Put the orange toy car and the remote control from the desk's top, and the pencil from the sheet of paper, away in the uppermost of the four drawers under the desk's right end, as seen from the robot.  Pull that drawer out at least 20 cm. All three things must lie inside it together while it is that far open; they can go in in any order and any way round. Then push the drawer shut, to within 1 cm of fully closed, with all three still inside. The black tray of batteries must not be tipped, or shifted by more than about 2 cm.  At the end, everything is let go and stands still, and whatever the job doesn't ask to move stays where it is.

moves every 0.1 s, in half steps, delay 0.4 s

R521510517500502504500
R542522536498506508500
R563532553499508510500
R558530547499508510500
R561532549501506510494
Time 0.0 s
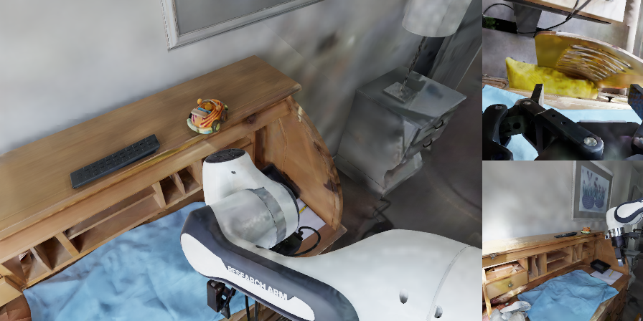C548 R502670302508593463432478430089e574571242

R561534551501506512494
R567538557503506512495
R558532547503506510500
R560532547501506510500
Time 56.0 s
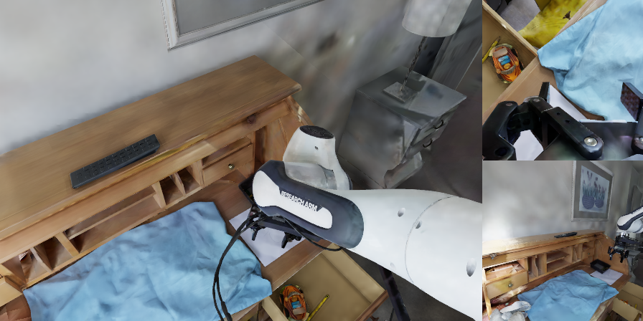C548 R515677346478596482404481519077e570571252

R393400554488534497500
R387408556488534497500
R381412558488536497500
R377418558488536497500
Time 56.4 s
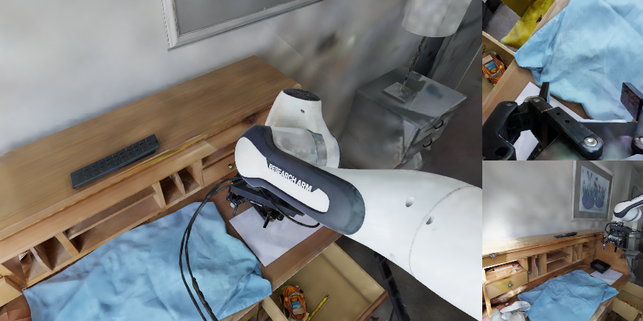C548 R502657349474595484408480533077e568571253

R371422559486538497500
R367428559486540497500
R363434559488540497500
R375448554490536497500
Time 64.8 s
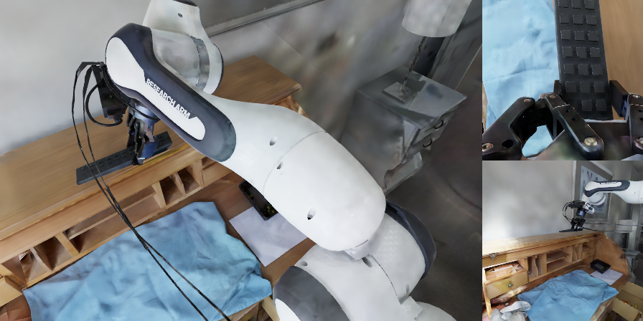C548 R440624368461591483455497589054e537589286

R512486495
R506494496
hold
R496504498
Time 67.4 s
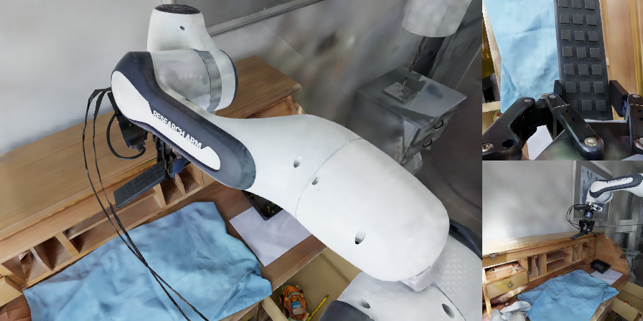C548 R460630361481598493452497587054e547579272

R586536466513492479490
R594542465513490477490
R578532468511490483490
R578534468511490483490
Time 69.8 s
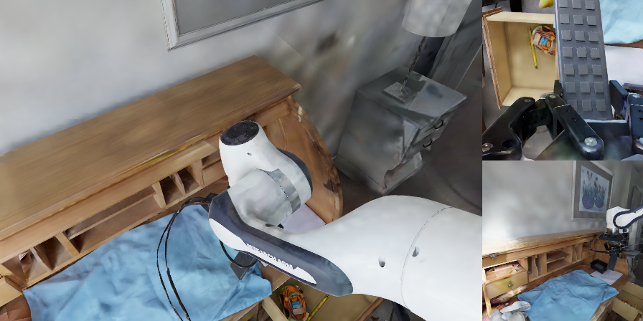C548 R517672346518598502437510577053e570571249

R564546505500486496490
R570556506498484496490
R560544507500486496490
R561550509498486496490
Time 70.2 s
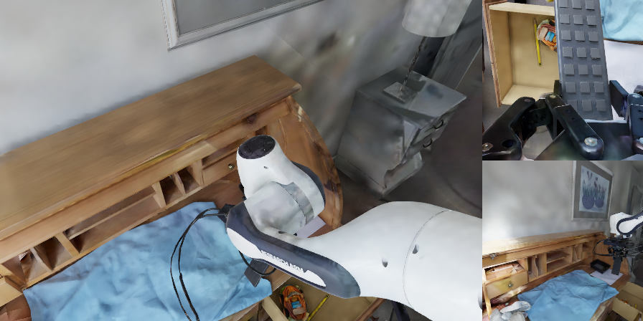C548 R526682346518598500433512574053e572571249

R561554511498486494490
R569564513498484494490
R557550513498486494490
R559554511498486494490
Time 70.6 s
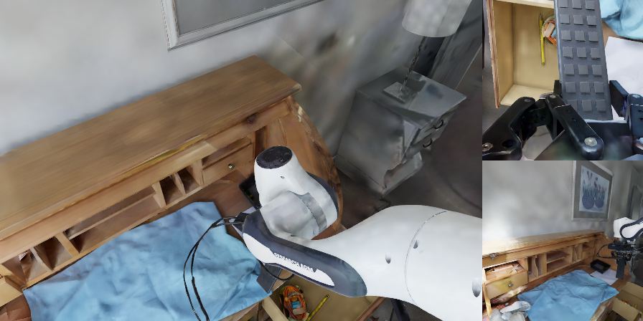C548 R533689345517598499431513571053e572571250

R559558511498486494490
R567566511496486494490
R557554509496486494490
R554558505498488494490
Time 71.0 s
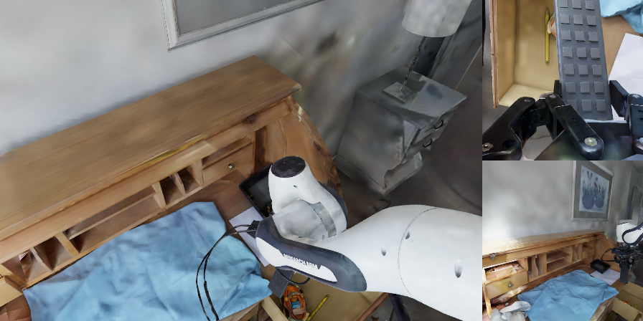C548 R540698346517598497428515568053e571571254

R552562503498488494490
R556572499498490496490
R548558500498490496490
R548562496498492494490
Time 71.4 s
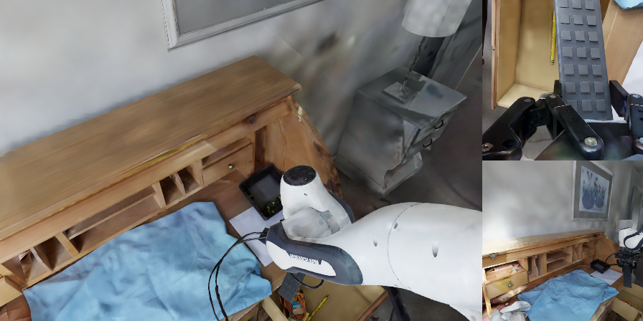C548 R547707346518598495426517565053e568572259

R544566492498494494490
R545576486498494496490
R540562490498494496490
R537566484498496496490
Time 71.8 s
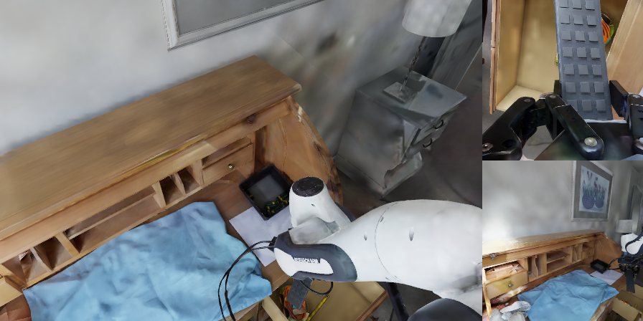C548 R554717345518598493425518564053e565573264

R533570480498500496490
R533580474
R525564479500500496490
R523568477500504498490
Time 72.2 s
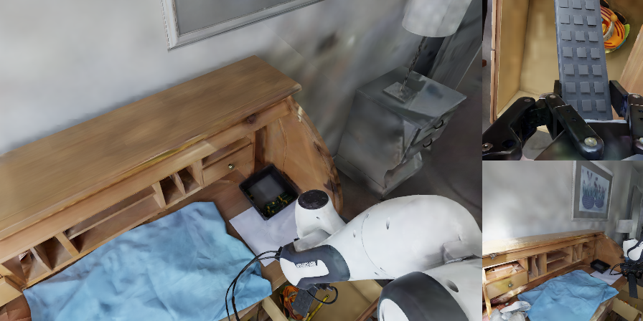C548 R559727342519598492426520564053e562576271

R519572473500508498490
R520582467500510498490
R515568471500508498490
R515572471500508498490
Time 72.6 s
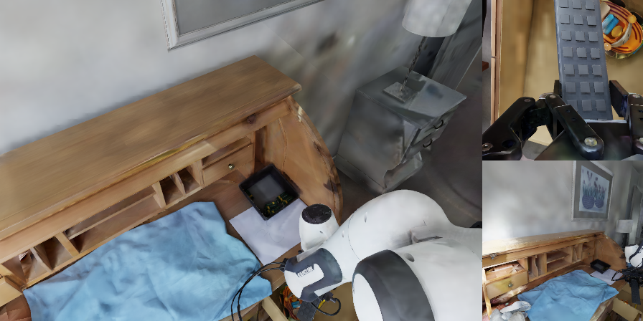C548 R562738339520598492427521565053e558579278

R512578469500508498490
R512586465500508500490
R512596465498508500490
R510602467496506500490
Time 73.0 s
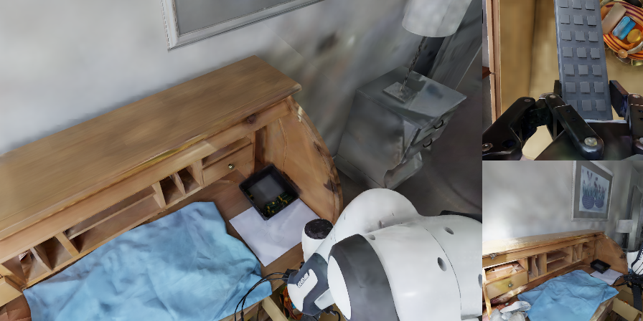C548 R566748334521597491431521569053e553584286

R507594474
R507588490494504504490
R508578502492502506490
R508564508492502506490
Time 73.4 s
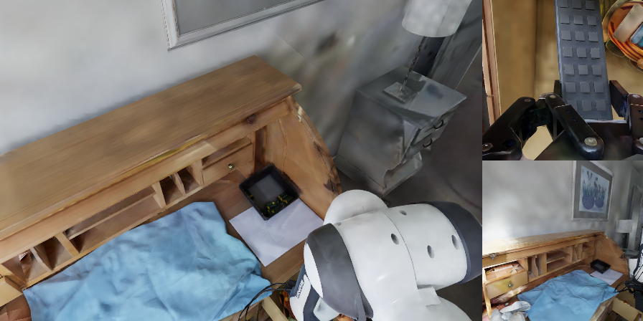C548 R569759329521597491434521572053e549592295

R506554510492500506490
R500548508492498508490
R494544506492498508490
R492540504492498508490
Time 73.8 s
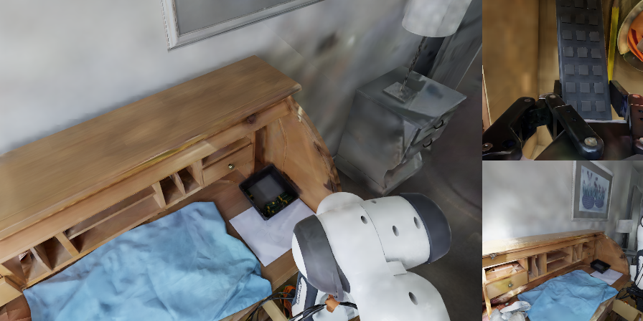C548 R572770327521597488436523573053e549601304

R492536502492498506490
R490530501492496506490
R488524499490496506490
R486520499488498509490
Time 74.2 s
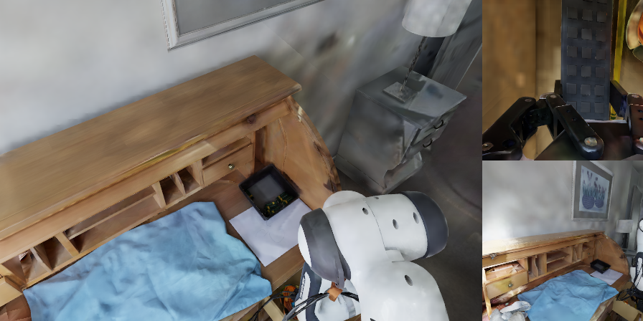C548 R574775328519597485437523574052e553606310

R488520497490498506490
R492520494490498506490
R492518492492496504490
R490516493492496504490
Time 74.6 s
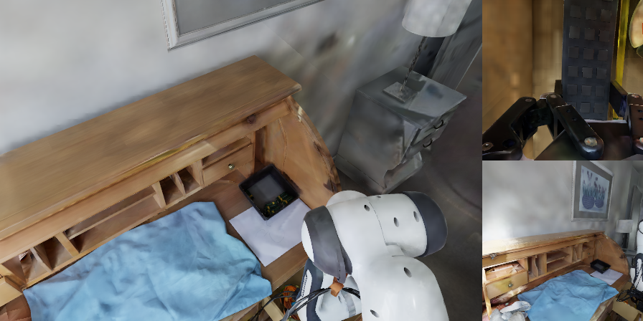C548 R575778329517597484437524574052e555608312

R490512493492496504515
R488510493492496504515
R488508493494496504515
R488508493494496504509
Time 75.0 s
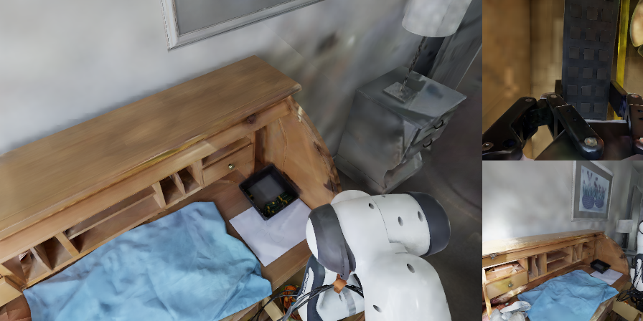C548 R575779329517597483437524574052e556609313

R490506495494496504500
R494504496496496502500
hold
hold
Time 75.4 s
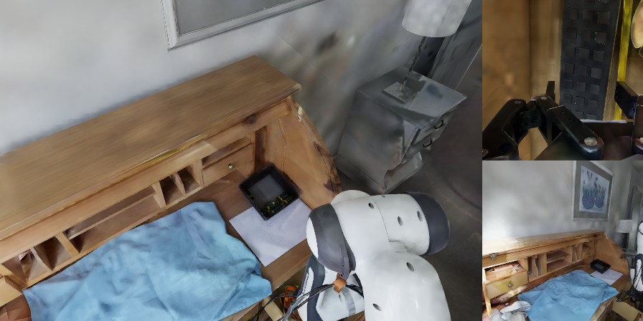C548 R575780328516597482436524573066e557610313

hold
hold
hold
hold
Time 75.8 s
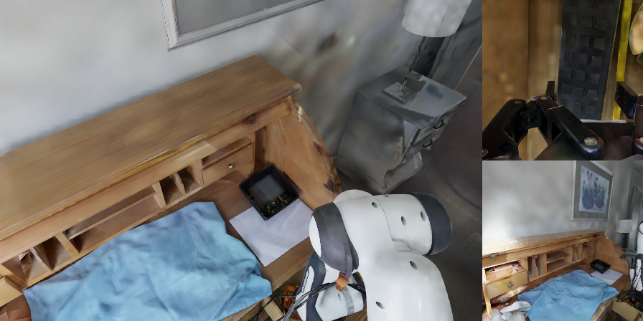C548 R574781328515597481435524572067e558610314

hold
hold
hold
R486462499508498494500
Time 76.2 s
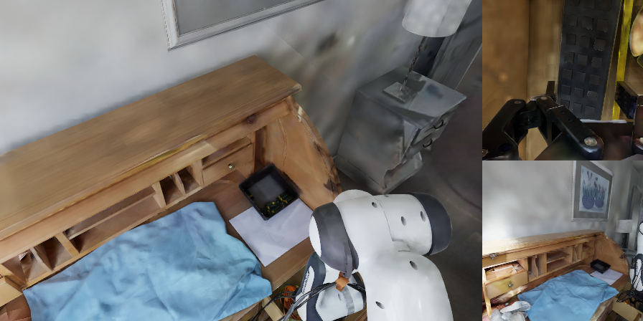C548 R574781328515597481435524571067e557610313

R470424500517496489500
R454382496517488489500
R437348491516482493500
R431328485508478498500
R453362480502486500500
R459360478498484504500
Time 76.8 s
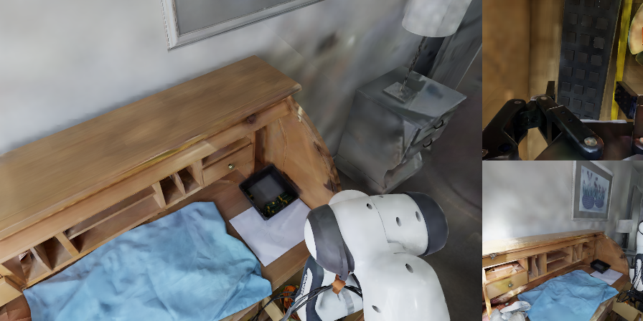C548 R571774329520597486433524570067e552603307

R466356492496482508500
R466344506495476510500
R472338535495476518491
R481342557495476524491
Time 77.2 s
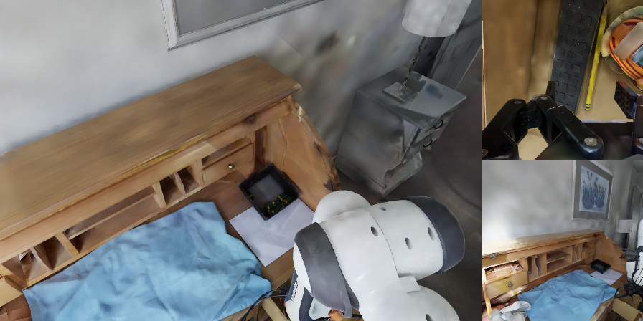C548 R563755329523597489427525563066e550589291

R494358582494480530486
R507376602492482534493
R518394615492484536487
R522404623492484538493
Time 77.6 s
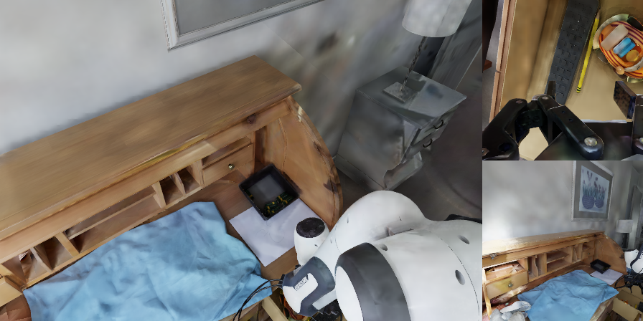C548 R561737334521597488420524555057e558579278

R528424609494482538485
R535442594496482538491
R536460578496482536493
R551480559498480538493
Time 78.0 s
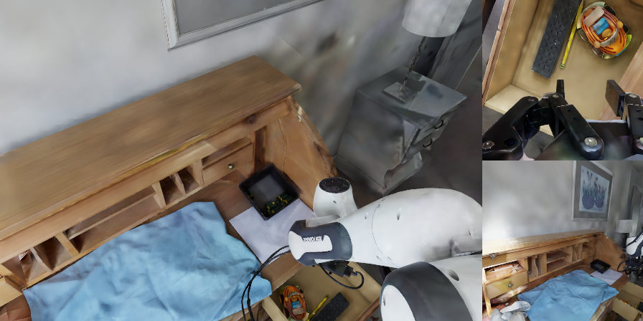C548 R564719350506599485413512548043e565575271

R562492545502480542493
R554500533504484536494
R559510517506484534494
R560516505508484536494
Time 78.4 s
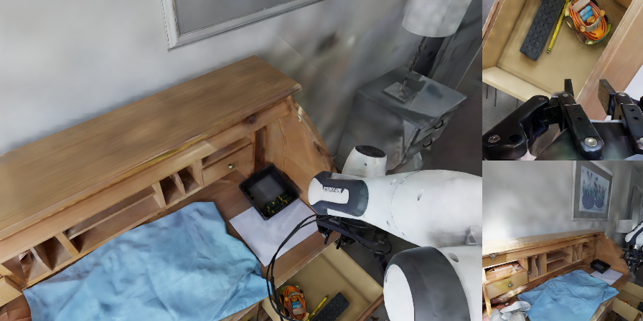C548 R571710361489598483408497540032e567577274

R558520499508484536500
R566526489510484536495
R567530485512486533495
R567532481514486533500
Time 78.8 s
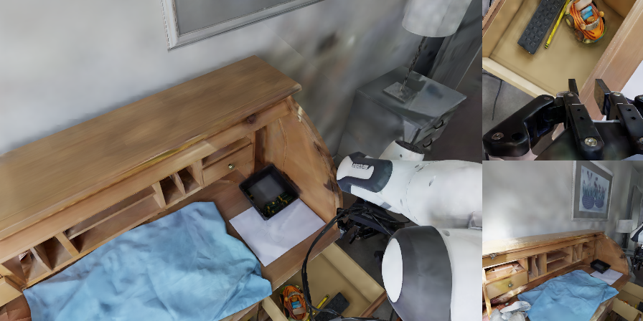C548 R583710362474595482407481532020e570579280

R548526490511490525500
R548526490511490525485
R552528489511490525485
R561532485514488529488
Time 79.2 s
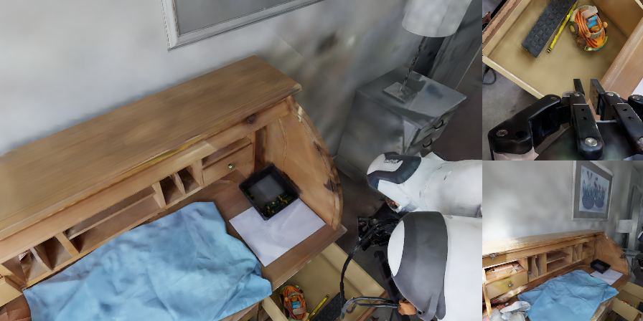C548 R594714356460590482410465525015e574581284

R552528491511492523500
R556532491513492525500
R556536489513490525500
R563540485516488529500
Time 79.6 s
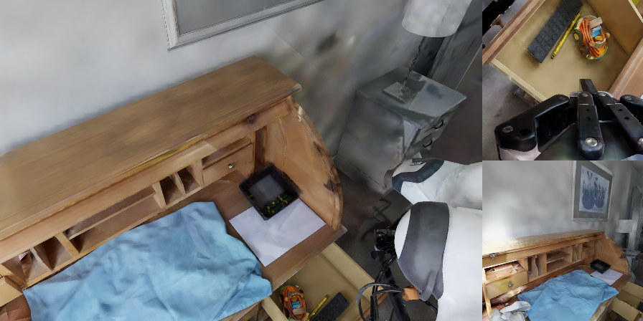C548 R603717351451585482413454518000e579585289

R552536493513492523500
R552544493515492525500
R550550493517490527500
R552556489517488529500
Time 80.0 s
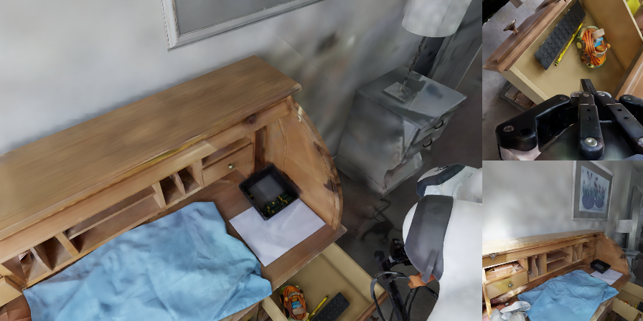C548 R612721345442579482419443512000e586590294

R551568487522486533500
R547578486524486535500
R538580492524486531500
R524588495526486531500
